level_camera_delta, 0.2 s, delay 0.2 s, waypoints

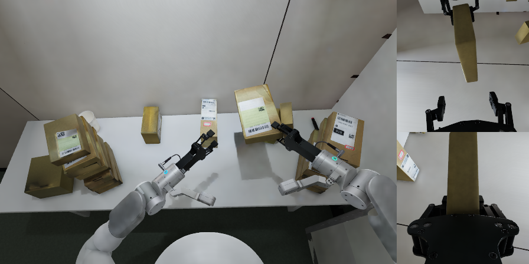R 212 599 345, -65 15 75, -18 -98 4, 38. L 14 625 331, 74 -15 65, 16 99 5, 70. Camera 1030, -4 87 50, 100 4 0

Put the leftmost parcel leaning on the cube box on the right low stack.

R560500490492515500462 L500499499500500500501
